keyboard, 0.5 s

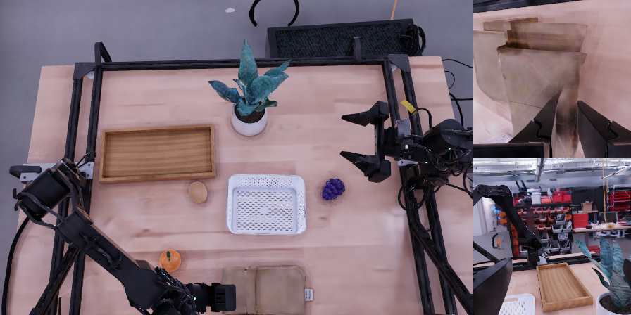R 227 766 317, -98 -16 14, 13 7 99, 80. L -41 953 -7, 62 79 3, -79 62 0, 10. Camera 1003, -1 94 33, 100 1 0

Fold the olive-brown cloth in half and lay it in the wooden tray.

L> a21 r106 s1 x10
